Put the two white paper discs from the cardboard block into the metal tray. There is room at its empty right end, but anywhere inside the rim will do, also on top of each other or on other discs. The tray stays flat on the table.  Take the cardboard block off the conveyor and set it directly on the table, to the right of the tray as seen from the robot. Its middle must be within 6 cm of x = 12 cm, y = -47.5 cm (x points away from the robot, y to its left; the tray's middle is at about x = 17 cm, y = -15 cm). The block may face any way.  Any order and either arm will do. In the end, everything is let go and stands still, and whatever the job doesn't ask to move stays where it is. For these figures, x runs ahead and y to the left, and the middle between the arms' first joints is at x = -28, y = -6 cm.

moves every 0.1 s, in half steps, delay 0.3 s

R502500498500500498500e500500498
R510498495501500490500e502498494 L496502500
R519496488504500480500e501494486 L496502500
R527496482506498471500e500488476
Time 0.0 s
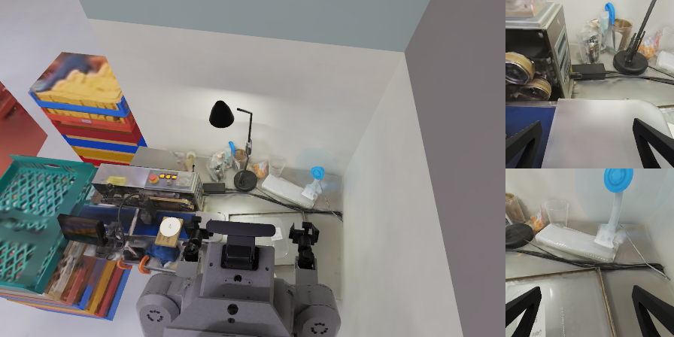C556 R565828391510537592599500489089e543817233 L440833400506540592600499493089e434816241

R528496474505496465500e500484470
R526496468507494457500e497480464
R519496462506490451500e497476458
R511500459504486448500e496474454
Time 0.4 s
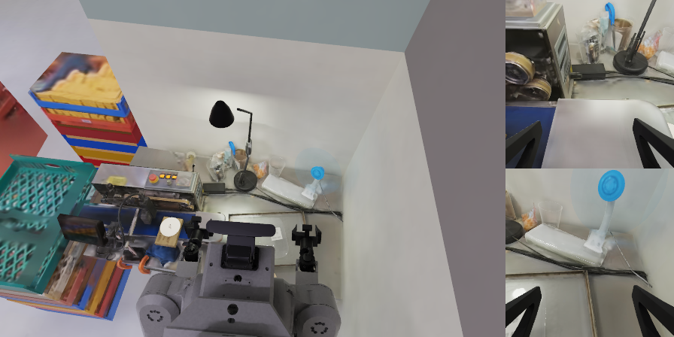C556 R569827389515532594598485490089e543815230 L440833400506540592600499493089e434816241

R505502456502482446500e496470454
R494506452500476444500e496468452
R484516449496474444500e496466452
R478526448492472446500e496466454
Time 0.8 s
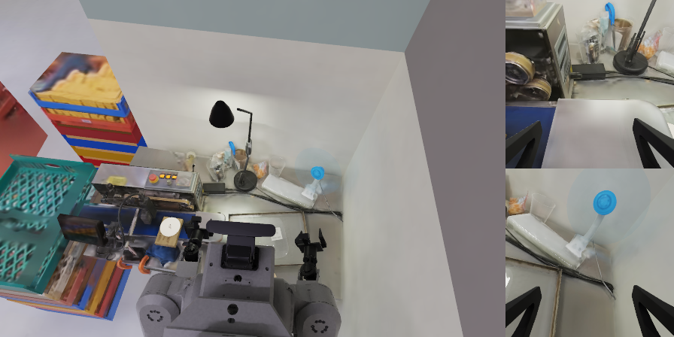C556 R573825381516521596587451496089e542810222 L440833400506540592600499493089e434816241

R474532446488468449500e497466458
R474536446486468453500e497468462
R476540448485470459500e497470466
R476542452483474465500e498474470
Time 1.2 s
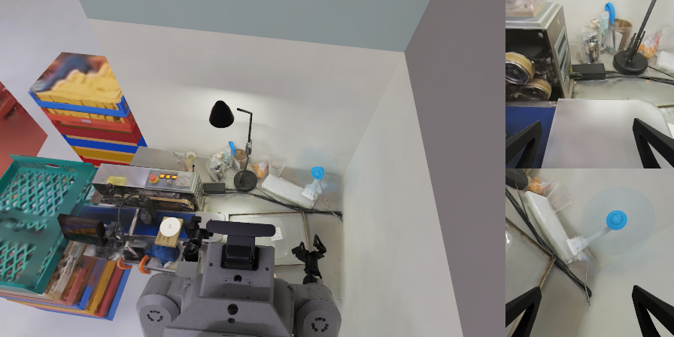C556 R569828371504519598560421513089e541804213 L440833400506540592600499493089e434816241

R483536457486478471500e498478476
R487526467490484479500e499484482
R495516482495492488500e499490490
R498506496e500498498
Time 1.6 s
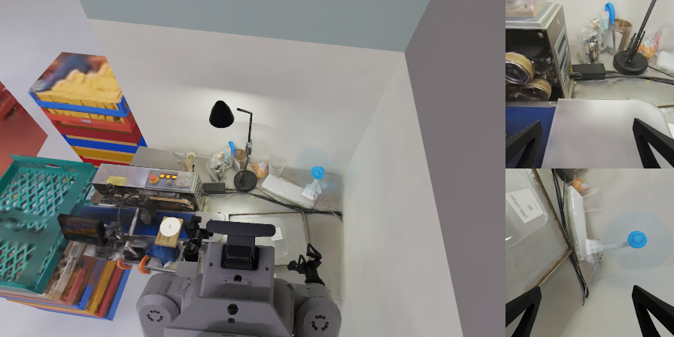C556 R564835361491530595530410531089e541798206 L440833400506540592600499493089e434816241

hold
hold
hold
hold
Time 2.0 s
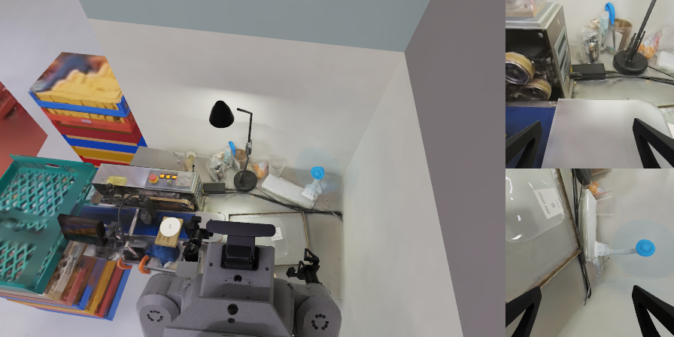C556 R563839357488534593522409536089e540795204 L440833400506540592600499493089e434816241

L496494494500504506500
L491490489501506514500
L482480481502512526500
L476476472503518534500
L471468464501522542500
L467462460502526550500
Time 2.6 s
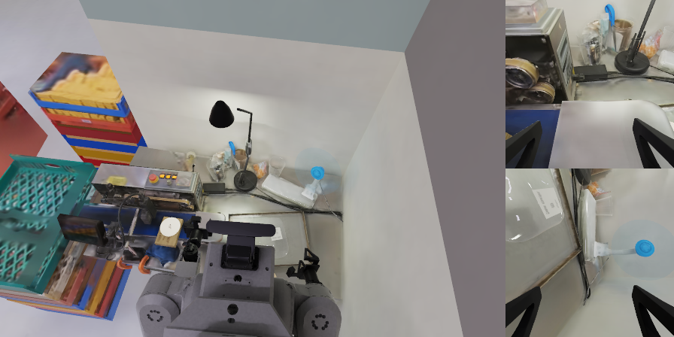C556 R563838357488534593522409536089e540796204 L438831399506539592600505492089e430815240

L462464457504528552500
L458470453504530556500e359426471
L448482448505530560500e359412467
L445490444505532562500e365400466
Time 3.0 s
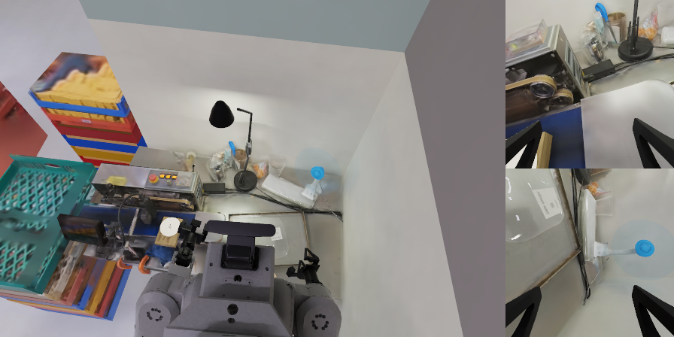C556 R563838357488534593522409536089e540796204 L433825393508539592592532478089e411809236

L437502443507532564500e377390464
L435512439507532564500e395388462
L435522439505532560500e419392460
L435524439507530560500e462414449
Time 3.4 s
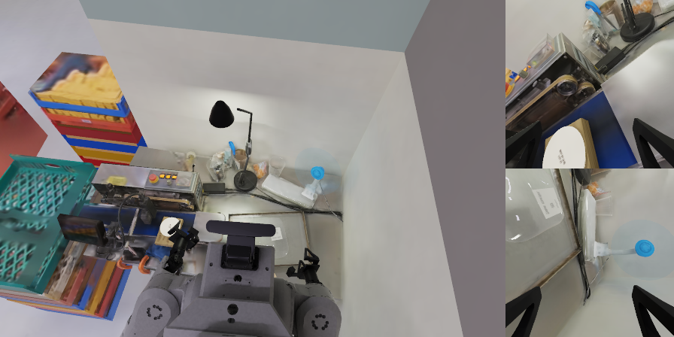C556 R563838357488534593522409536089e540796204 L424821385509538592570563467089e390795230

L433526439507528558500e550466426
L437528441504522550500
L446522450503518542500e664546423
L442520452506520546500e654540438
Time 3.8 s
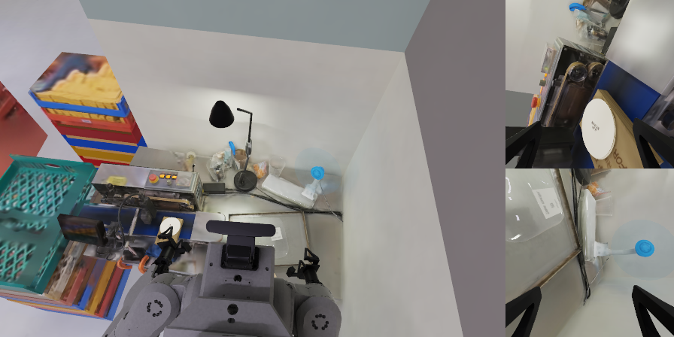C556 R563838357488534593522409536089e540796204 L411822376513536592531587461089e378780223

L442518456505516542500e629534454
L453522460501512534500e608526465
L472520470500506520500e571516478
L487510487
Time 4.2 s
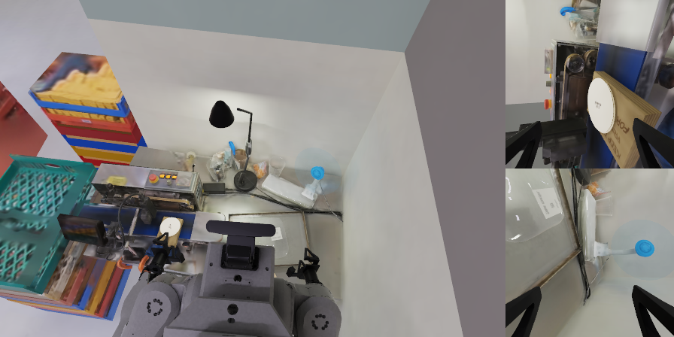C556 R563838357488534593522409536089e540796204 L405824370516535592508593463089e393782213

hold
hold
hold
L502510500506500500467
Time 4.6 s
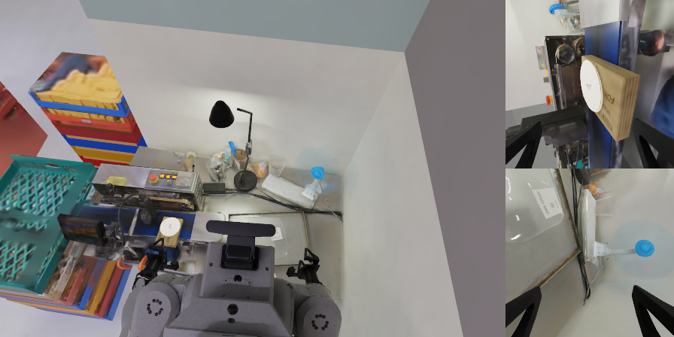C556 R563838357488534593522409536089e540796204 L399827365514537592495593463089e405785209

L502520500514500499467
L504542494522500496480e585542507
L501556492526498494500e605554514
L502562494533494491500e610560523
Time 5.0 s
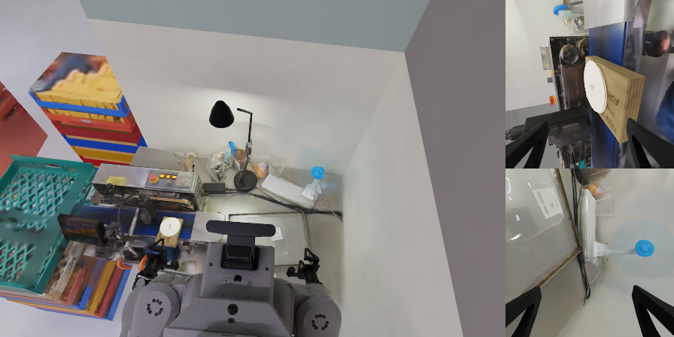C556 R563838357488534593522409536089e540796204 L400827366515533593495594467067e407786210

L502572496533494491500e585556533
L505558510525496492500
L504538524518498495500
L505514540512500499500
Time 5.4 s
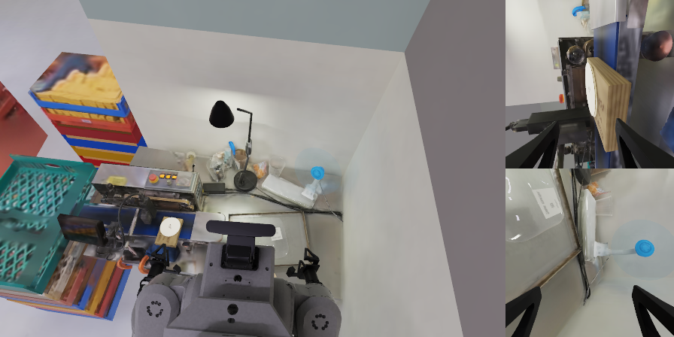C556 R563838357488534593522409536089e540796204 L400836365515513598497599487055e420793212

L506506546508500499500e517538541
L505502544e519534537
L507502538
L504502520
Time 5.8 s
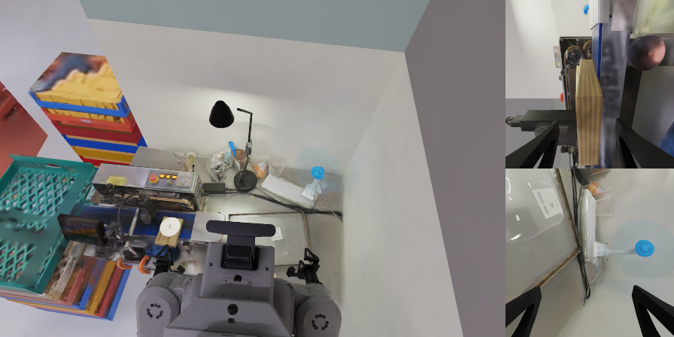C556 R563838357488534593522409536089e540796204 L401843369514502599500600498055e425801219

L500504506
L498508498
L500506496
L500504498
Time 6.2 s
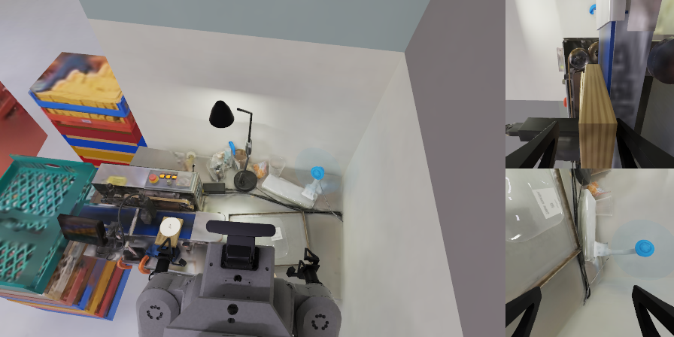C556 R563838357488534593522409536089e540796204 L402841376515498599501600502055e427806225

L500504498
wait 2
L500502498500500500460
L500502498500500500460
L500500500502500500460
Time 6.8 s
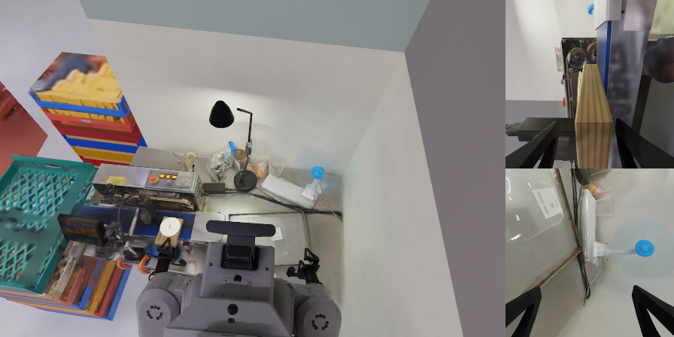C556 R563838357488534593522409536089e540796204 L402842376515499599501600501055e427806225

L500498500502500500476
L500500500500500500476
L500500500500500500476
L506482498
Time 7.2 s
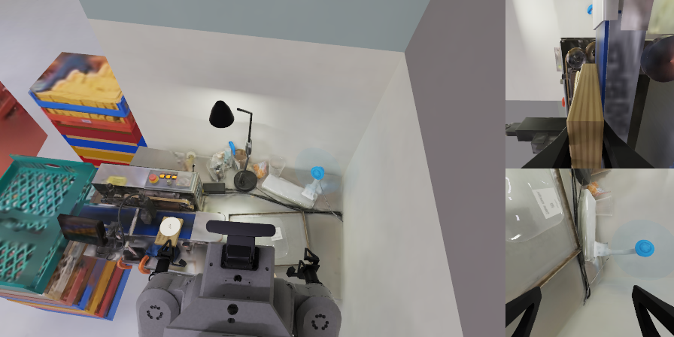C556 R563838357488534593522409536089e540796204 L402842376515499599501600501025e427806225

L514466495
L525446490
L531432490502504500490
L548438492502514500490
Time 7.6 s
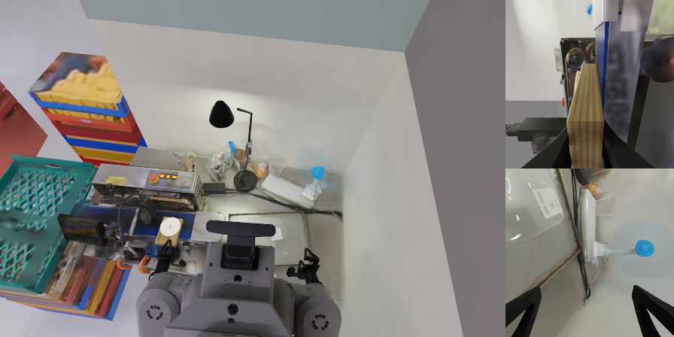C556 R563838357488534593522409536089e540796204 L403842375515500599500600500025e427805224

L562450497500522500490
L583466504498532500490
L591466509500540502490
L603470510500544502490e459506517
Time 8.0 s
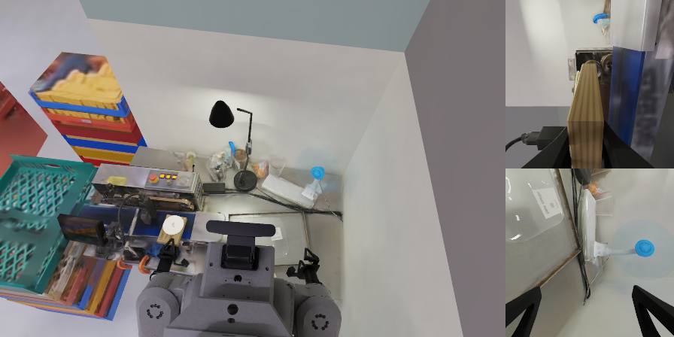C556 R563838357488534593522409536089e540796204 L410832373520501598500600499025e428802220

L609472509500544502490e460512523
L617474507500542502490
L625480502500540502490
L620484501500536504490
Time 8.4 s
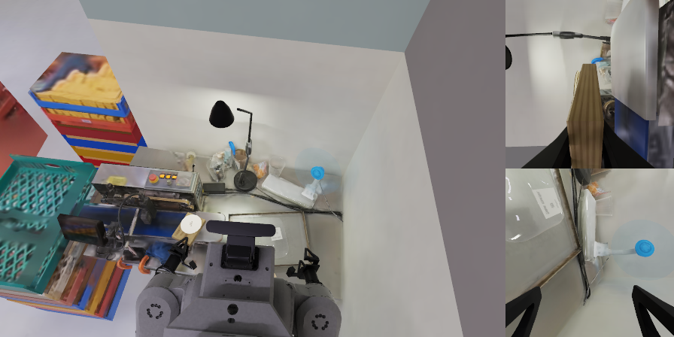C556 R563838357488534593522409536089e540796204 L429828373545504589499600496025e420801220

L618486501502532502490e443512539
L620488497502532502490e437512545
L618494495500532504490
L616494499500532504490
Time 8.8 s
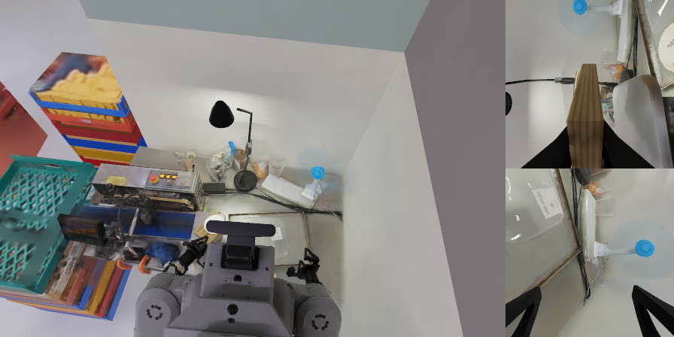C556 R563838357488534593522409536089e540796204 L454826373566506574497600495025e415804226

L618492501502530500490e467530571
L616504501502528500490e464530579
L606522502500526506490
L593536511500520506490
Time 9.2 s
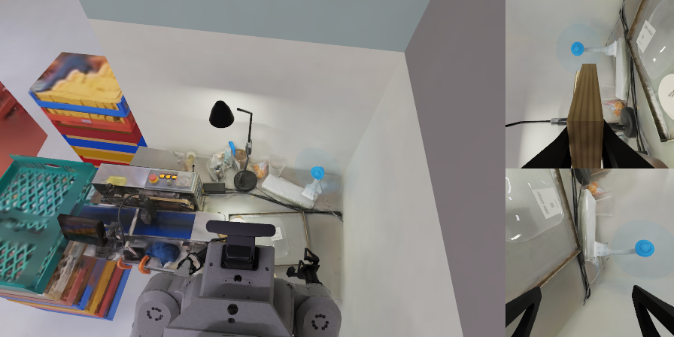C556 R563838357488534593522409536089e540796204 L478826371581508558494600494025e408808235

L595538513502518502490e506536578
L597548508500518500490e506532580
L585556515502516502490
L574562522502512504490
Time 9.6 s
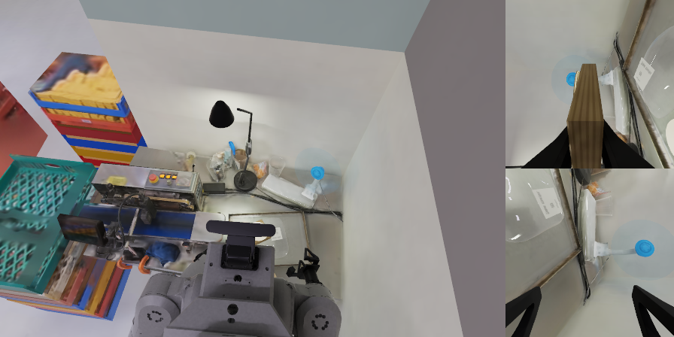C556 R563838357488534593522409536089e540796204 L500832370589511543491599495025e406814248

L581562516500512502490
L585548507500512500490e527524568
L573540508500512500490e519518567
L543524517502508500490
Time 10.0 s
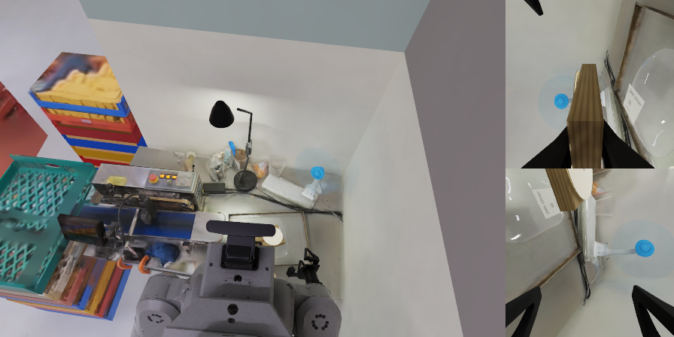C556 R563838357488534593522409536089e540796204 L517846371593514534487599495025e410820261

L522520522
L515508509
L508498503e497502512
L506494498e495500508
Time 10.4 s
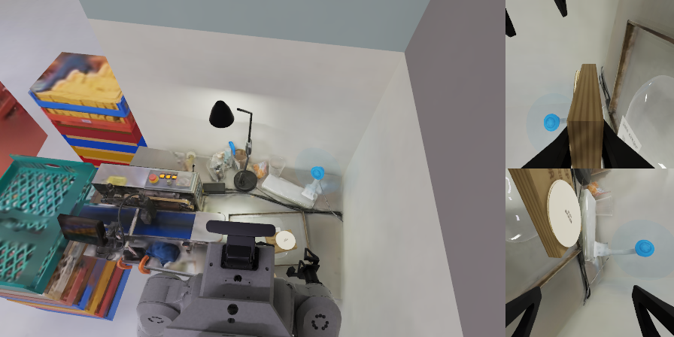C556 R563838357488534593522409536089e540796204 L530854371595514526486599496025e415823271

L500496500
L498494504
L496494504
L498496502
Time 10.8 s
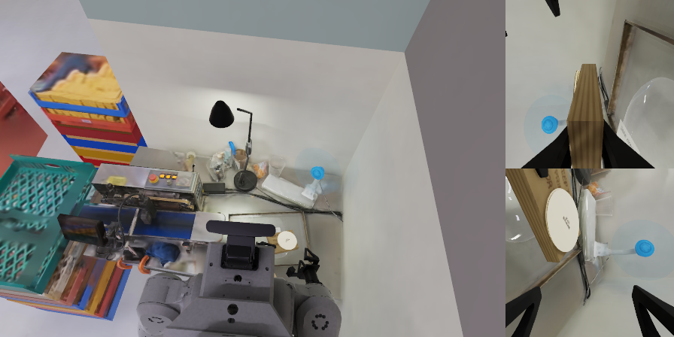C556 R563838357488534593522409536089e540796204 L533855371596514526486599496025e416823272

hold
hold
hold
hold
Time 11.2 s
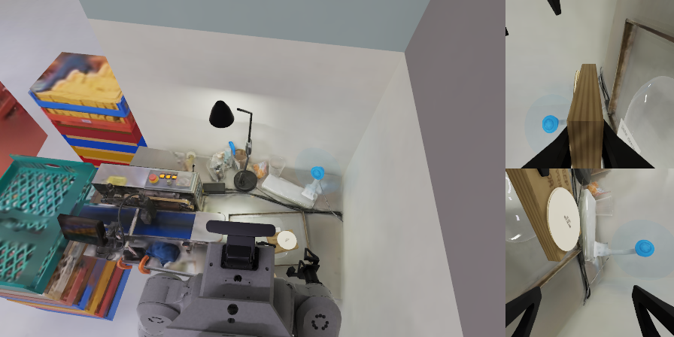C556 R563838357488534593522409536089e540796204 L532855371596514526487599496025e416823273

hold
L504514502498502506490
L508528501497502512490
L514542503495500518490
L516550501494500523490
L522536496492502523490e515504513
L524518498494502523490e515504515
L521498506496500520490
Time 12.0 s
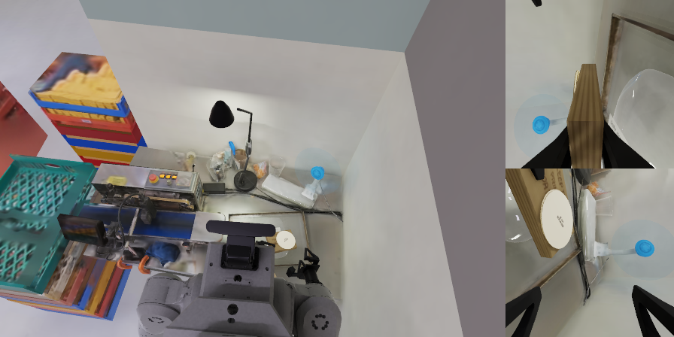C556 R563838357488534593522409536089e540796204 L532861373594523526477597494025e416824275

L521486506495500518490
L522480504495500516490
L520482502495500518490
L520482502493500519490
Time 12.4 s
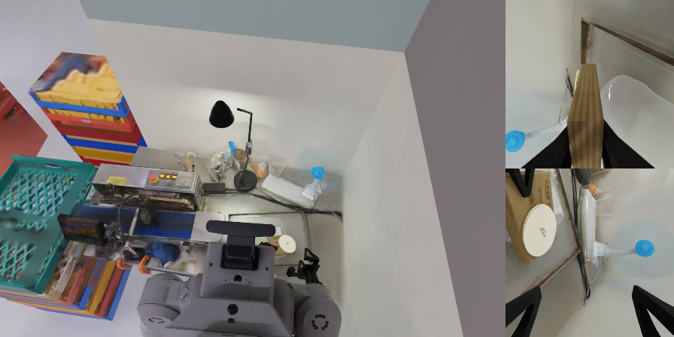C556 R563838357488534593522409536089e540796204 L535866372588541523460591489025e419825276

L522482502493500519490
L520482502497500514490e521504516
L516484503499500512490e515504517
L500480502498502506490
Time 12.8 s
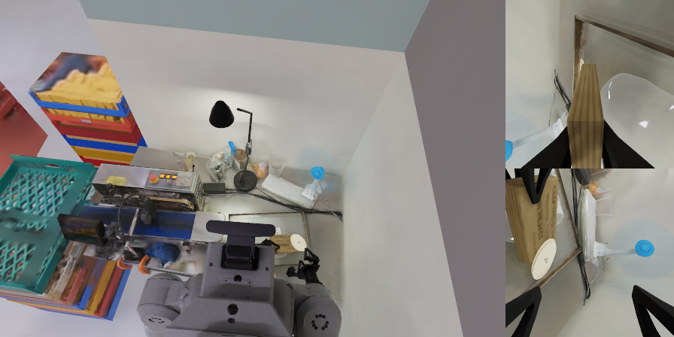C556 R563838357488534593522409536089e540796204 L537864373581554522448584485025e424825277

L482478501
L474472500
L470474496
R494506502506496502471 L465480495
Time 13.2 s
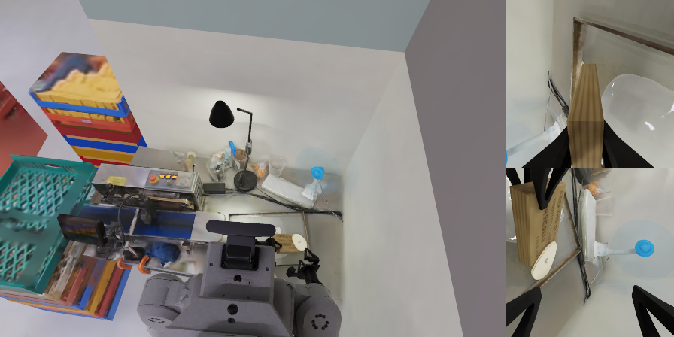C556 R563838357488534593522409536089e540796204 L539861374577560520442580484025e426826279

R490514505512494501471 L467482493
R485526507516492503483 L477472492502500494490
R481530510518492503500 L483462493505500486490e461492493
R481530510520490502500 L501464490506502473490e461492491
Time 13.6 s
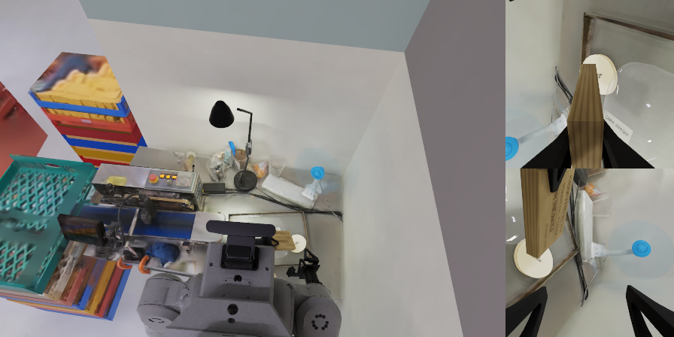C556 R563838358487531594522408533068e540796205 L534854375578559521443581485025e423825279

R481530510520490504500 L507472491510500469490
R483532509520490502500 L523488488509500467490
R483530511520490502500 L535504485508500469490
R485524511518492503500 L533516487504502478490
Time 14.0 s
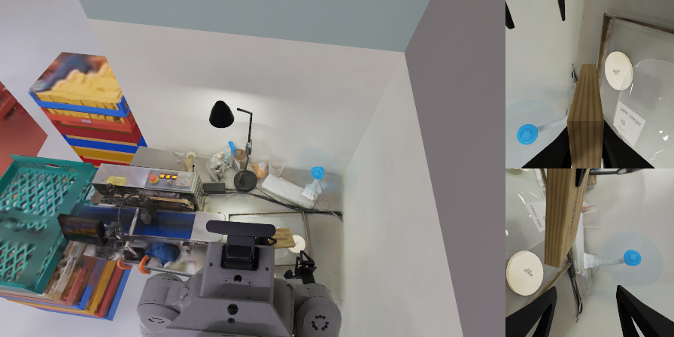C556 R559843359481516597522405520058e542799207 L532845375586546523456589488025e417824277

R489520509514494501500 L527510492503500484490
R494512504506496502500 L514506497501500492490
R498506502 L506504498e498500504
L504504496
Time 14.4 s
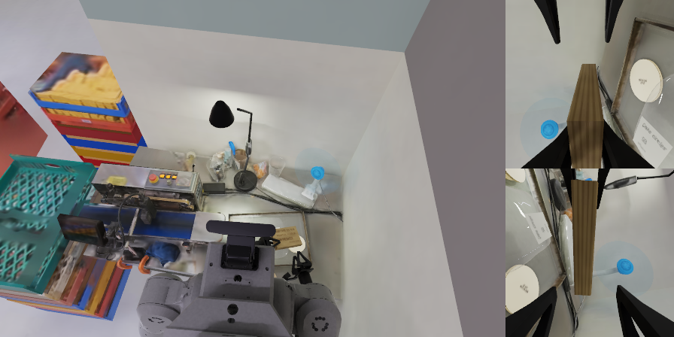C556 R556848361476502597523403508058e545802211 L537845373593526525475597493025e417824275

L504502498
hold
L500504498
L500504498
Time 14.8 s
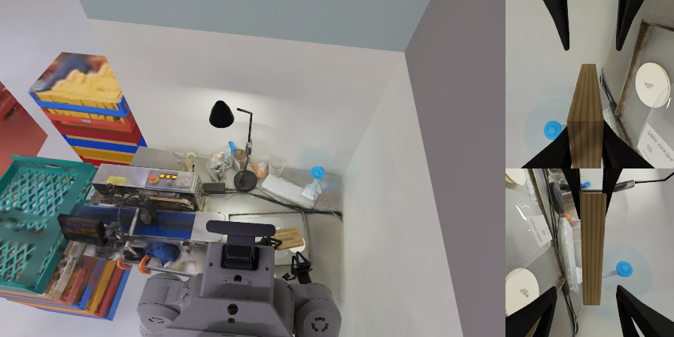C556 R555849361474500597524403506058e546804213 L539844373594523525478597494025e418824275

R495498516
R489496535
R486490551
R482488558
R486490551
R488494545
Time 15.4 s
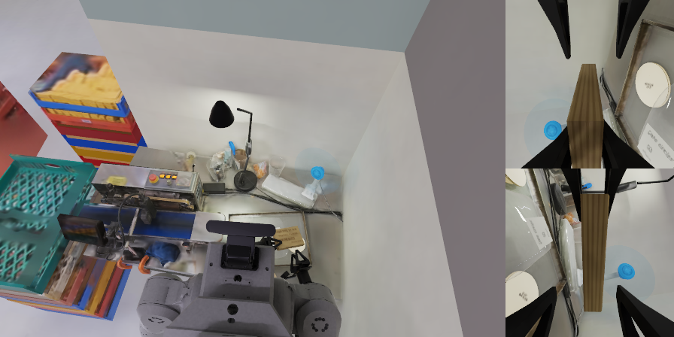C556 R554849365473501596523403508058e546805215 L539844373594523525478597494025e418824276

R494498527500500500460
R499500510500500500460
R502500500500500500460
R502500498502502500475
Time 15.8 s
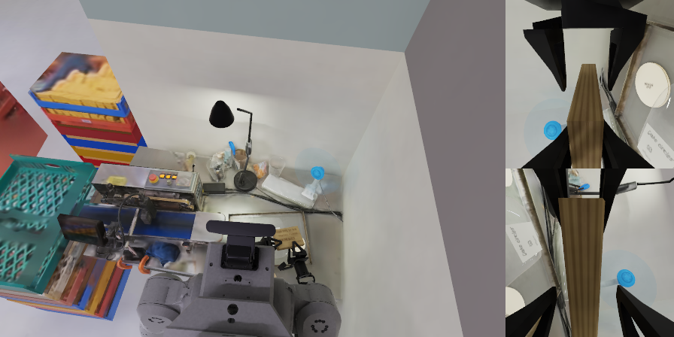C556 R551847374473500596523403507052e545810221 L539844373594523525478597494025e418824276

R500500498502502500476
R500500498500500500476
R502498500500500500476
hold
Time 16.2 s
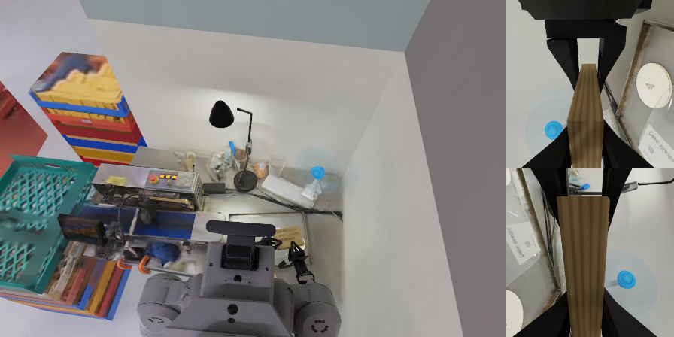C556 R551847375473500596523403507025e545810222 L539844372594523525478597494025e418824276

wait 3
L500500500500500500536
L500500500500500500536
L500500500500500500532
L500500500500500500511
hold
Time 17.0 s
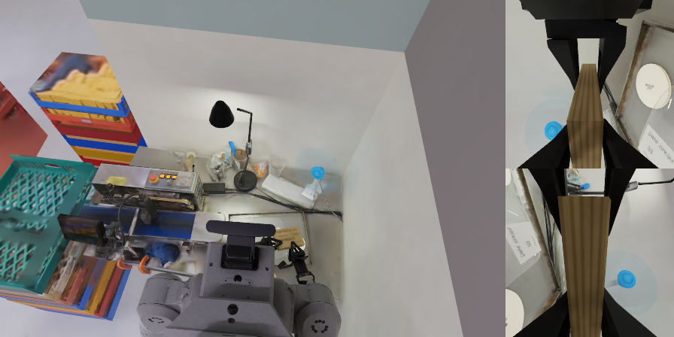C556 R551847375473500596523403507025e545810222 L539844372594523525478597494038e418824275

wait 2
R518500505 L484496495
R537502509 L467492493
R561504511496504498490 L449484486
R569506513492508495490 L440482483
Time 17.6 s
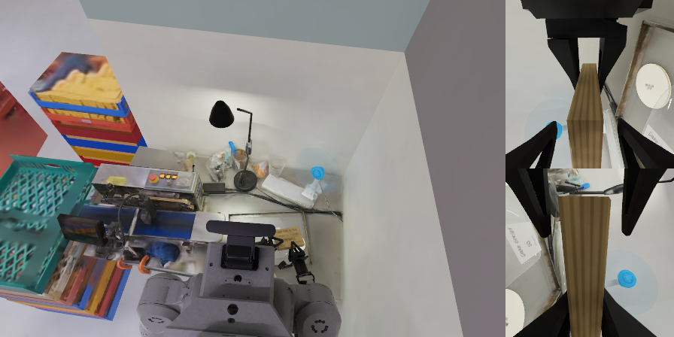C556 R552847375473500596523403507025e545810222 L539844372594523525478597494059e417824275

R579508508485512491490 L444468478
R583512504481516487490 L450458480
R600514502475522484490 L456438481
R610516499471524482490 L457430485e447480494
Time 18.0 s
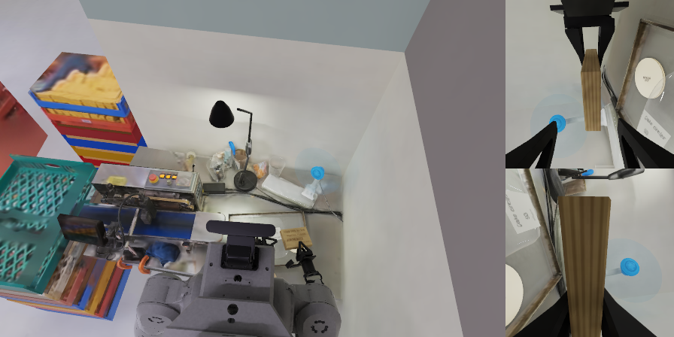C556 R563850376477506597521403511025e549811224 L530840371594523526478597494059e410822272

R614514499471524482490 L461428485e446480500
R612512501473524482490 L461432487
R603518504475522484490 L469446492
R591524507473520486490 L479460492
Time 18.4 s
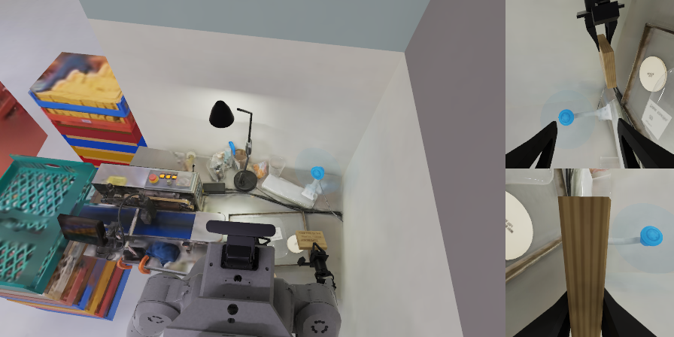C556 R584855375494528596513405528025e551812225 L521828367594522525478597493059e402819269

R563542511473512490490 L490484495
R539556515474506496490 L496498496
R519552513480502500490
R505538512488502501490
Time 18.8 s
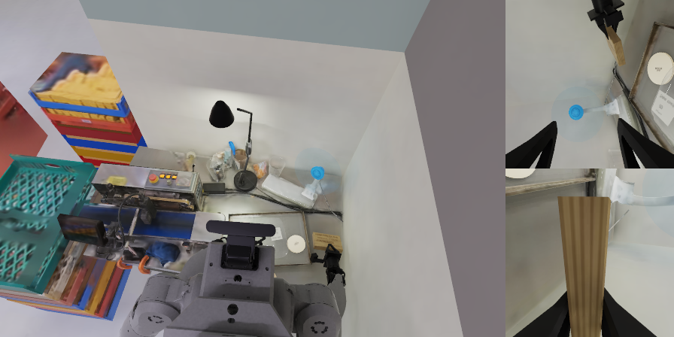C556 R603860375511546588509411545025e555814229 L516818367594522525478597494059e396816269

R501526508
R500524504496500500490
R502522504
R500522504
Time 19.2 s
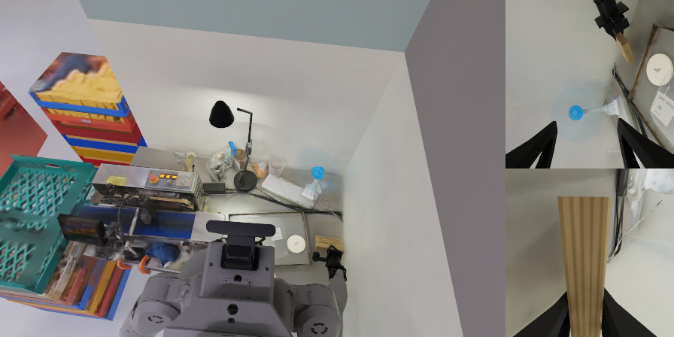C556 R607870376513557581510418556025e558816234 L516818366594523525478597494059e395816269

R500512504
R500504504
hold
hold
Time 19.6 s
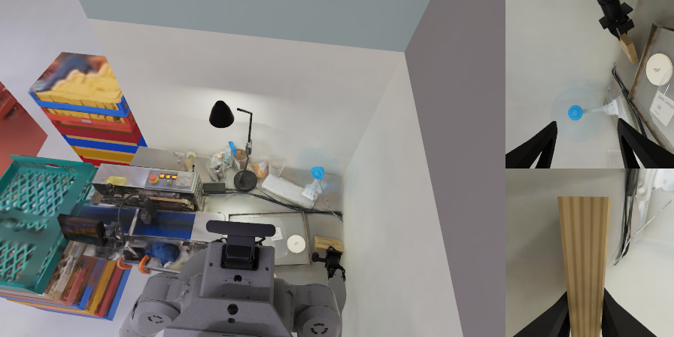C556 R607874377513558580510419557025e558817236 L516818366594523525478597494059e395816269

R500498502500500500540
R500500502500500500540
R500500502500500500540
R500500500500500500540
R500500500500500500526
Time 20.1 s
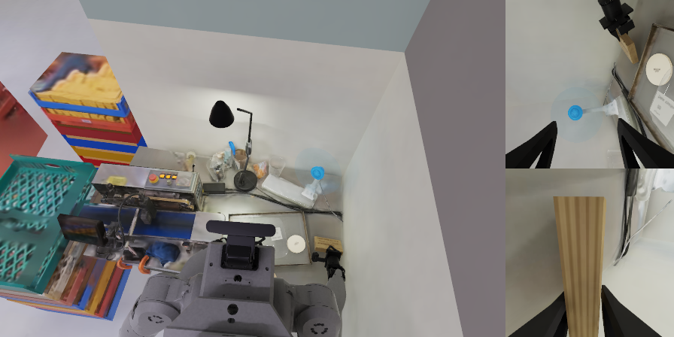C556 R607874377513558581510418557039e558817236 L516818366594523525478597494059e395816269

R500500498500500500513
hold
hold
hold
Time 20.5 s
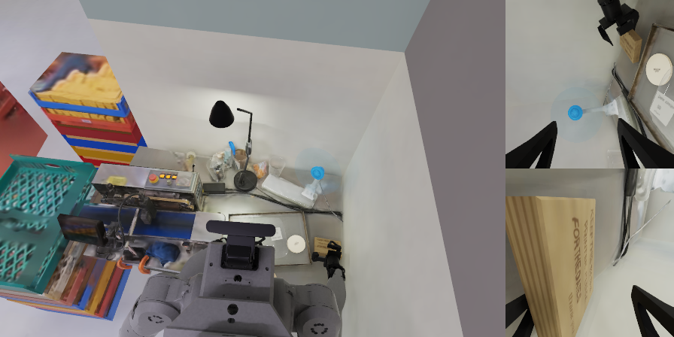C556 R607874377513558581510418557088e558817236 L516818366594523525478597494059e395816269

hold
R499506492
R497514482
R496512474
R495512464
R493506462
R493500462
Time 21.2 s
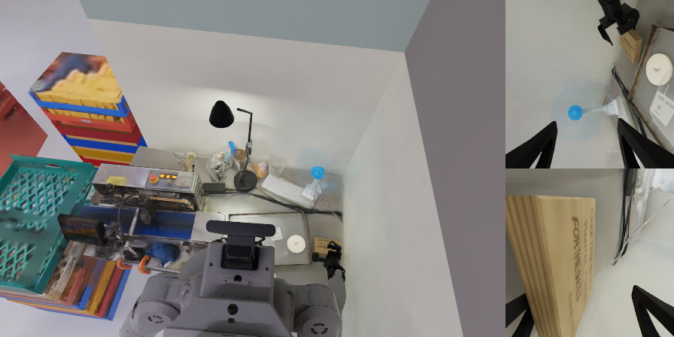C556 R607874376514557581510418556088e558816235 L516818366594523525478597494059e395816269

R492488471
R490480475
R482458477
R478442478
